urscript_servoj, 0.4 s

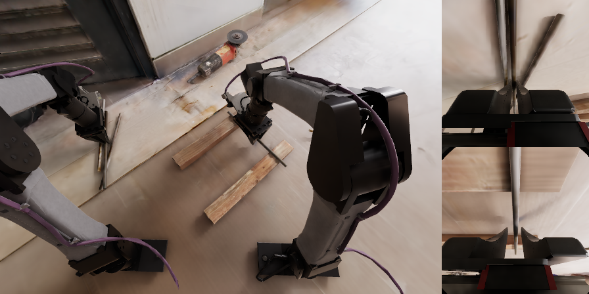R joints 16 119 87 -54 -2 -26, 359 -133 38, 5 6 -100, 67 -74 -1, 32. L joints 25 120 85 -49 1 8, 344 395 25, 11 3 -99, 30 -95 0, 10. Camera 68 -15 578, 43 0 -90, 3 -100 1
servoj([0.2845, 2.0810, 1.5197, -0.9468, -0.0426, -0.4502]) # right
rq_move(162) # right
servoj([0.4439, 2.0878, 1.4872, -0.8479, 0.0174, 0.1371]) # left
rq_move(226) # left

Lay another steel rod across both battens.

servoj([0.2391, 1.9644, 1.6569, -1.0918, -0.0417, -0.5528]) # right
rq_move(161) # right
servoj([0.4036, 1.9472, 1.6142, -1.0358, 0.0021, 0.0506]) # left
rq_move(255) # left
